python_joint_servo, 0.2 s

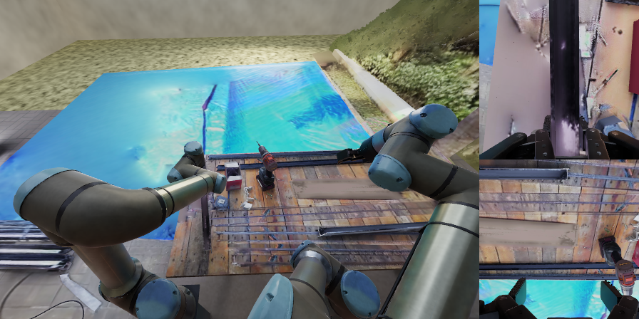R joints 45 -128 112 -95 -71 -41, 367 -357 421, 47 0 -88, 0 100 0, 88. L joints 67 -80 119 -129 -90 148, 493 237 80, 1 0 -100, 15 -99 0, 34. Camera -97 56 928, 69 -2 -72, -3 -100 -1
right.servo_j([0.787, -2.235, 1.947, -1.655, -1.238, -0.708])
right.gripper.move(0.088)
left.servo_j([1.162, -1.392, 2.069, -2.254, -1.572, 2.589])
left.gripper.move(0.034)

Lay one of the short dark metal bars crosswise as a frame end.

left.servo_j([1.215, -1.367, 2.047, -2.252, -1.572, 2.736])
left.gripper.move(0.000)
